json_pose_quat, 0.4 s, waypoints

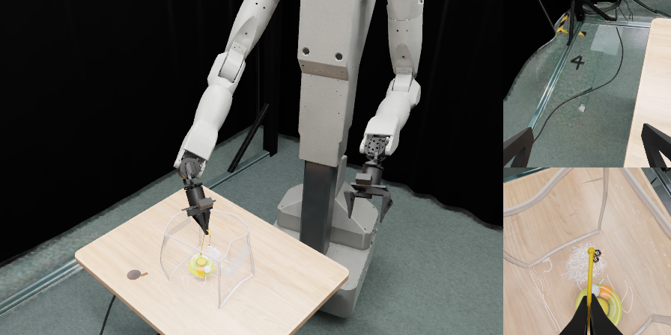R 718 -172 204, 40 49 -78, 76 -65 -1, 2. L 593 300 331, 76 11 -64, 0 -99 -17, 89. Base. Camera 1790 466 1300, -75 -34 -56, -41 91 0
{"right": {"position": [0.718, -0.172, 0.204], "rotation": [0.146, -0.856, -0.394, -0.302], "gripper": 0.002}, "left": {"position": [0.593, 0.300, 0.331], "rotation": [0.078, -0.905, 0.036, -0.417], "gripper": 0.089}, "base": [0.000, 0.000, 0.000]}

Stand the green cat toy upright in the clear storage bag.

{"right": {"position": [0.711, -0.174, 0.201], "rotation": [0.145, -0.856, -0.394, -0.302], "gripper": 0.000}}
